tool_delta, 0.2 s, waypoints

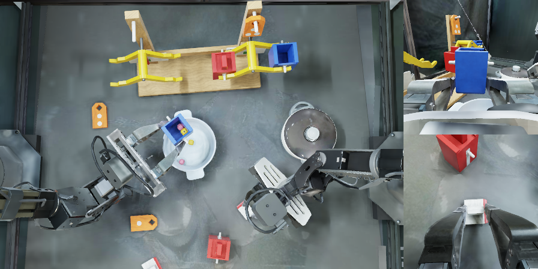R 97 817 -69, -56 71 -44, -63 -1 78, 23. L -63 726 86, 78 0 62, 62 1 -78, 40. Camera 857, -1 99 12, 100 1 0

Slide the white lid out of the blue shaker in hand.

R490494507502499500477 L500500500500500500460
